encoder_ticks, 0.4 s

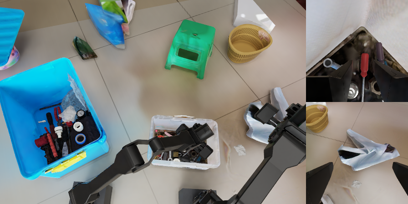R joints -42 71 75 -45 1 1, 261 -469 439, 55 -52 -66, -69 -73 0, 86. L joints -59 142 97 -17 -6 -15, 299 -236 87, 33 -34 -88, -68 -73 2, 30. Camera -29 -34 1071, 48 2 -88, 6 -100 1
1570,2852,2899,1534,2064,2058,86,1372,3664,3150,1853,1975,1880,30

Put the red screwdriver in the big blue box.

1570,2852,2899,1534,2064,2058,86,1372,3720,3163,1902,1987,1932,30
